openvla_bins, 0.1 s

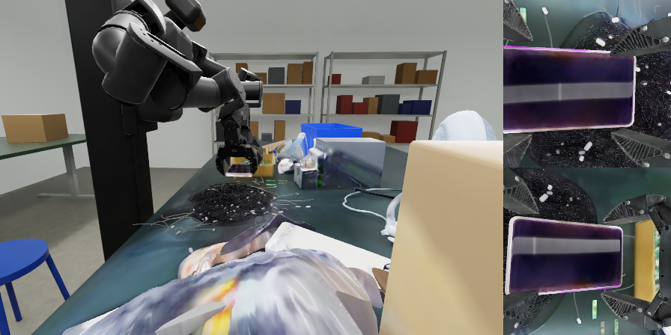R -44 26 917, 3 72 69, 100 1 -5, 94. L -34 15 1022, -2 100 -5, -100 -2 7, 108. Camera 323, 0 -97 -24

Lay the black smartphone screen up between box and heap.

128 128 128 128 128 128 190 128 128 128 128 127 129 200
